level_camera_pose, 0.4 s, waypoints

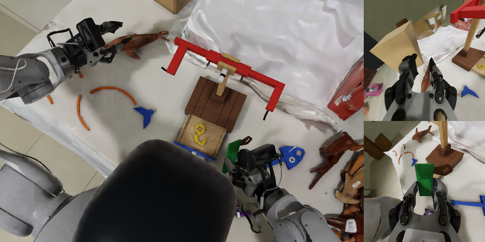R 133 1062 153, -53 44 72, 84 37 39, 35. L -144 949 444, 83 16 54, 47 32 -82, 27. Camera 1221, 0 97 23, 100 0 0
R533766288447544572584537539035 L464737361583516554547532418027

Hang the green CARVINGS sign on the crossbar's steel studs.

R514749297458491590569561538000 L461745358571531564570480432027
